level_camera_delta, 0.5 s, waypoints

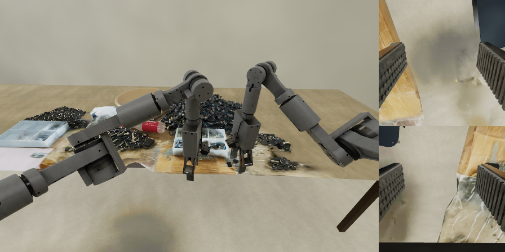R 177 476 472, 0 100 1, -19 -1 98, 62. L 13 476 437, 1 100 0, -23 0 -97, 63. Base. Camera 574, 0 55 83, 100 0 0

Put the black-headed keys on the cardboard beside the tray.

R500500500500500500499 L500500500500500500499 B524503500
